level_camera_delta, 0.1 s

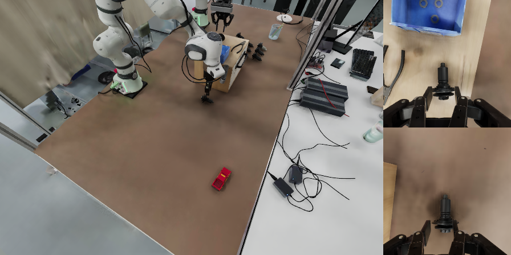R 90 763 808, -1 100 2, -26 2 -96, 41. L 173 554 1156, -3 100 2, -95 -4 30, 42. Camera 858, -2 82 57, 100 2 0

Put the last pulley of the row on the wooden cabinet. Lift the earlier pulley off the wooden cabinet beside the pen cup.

R507503497497500500501 L504506491499501496499
